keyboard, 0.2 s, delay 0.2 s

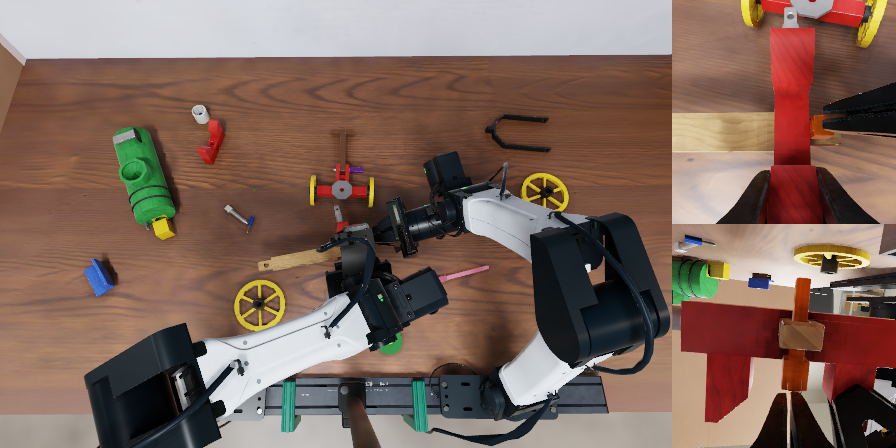R 44 677 209, -94 29 -19, 23 8 -97, 0. L 24 675 168, -14 76 63, 98 2 20, 20. Camera 794, 0 94 34, 100 0 0

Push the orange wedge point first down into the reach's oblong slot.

L> d1 x15
